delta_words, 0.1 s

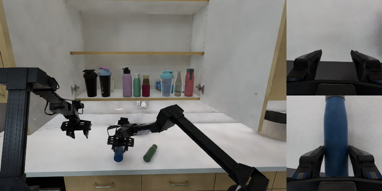R -147 565 816, -20 86 46, 98 17 10, 52. L -356 446 777, -1 88 47, 100 -1 4, 68. Camera 627, 0 25 97, 100 0 0

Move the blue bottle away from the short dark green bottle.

R down 12 near 1 tipaway 0 close 17 L tipaway 0 open 1
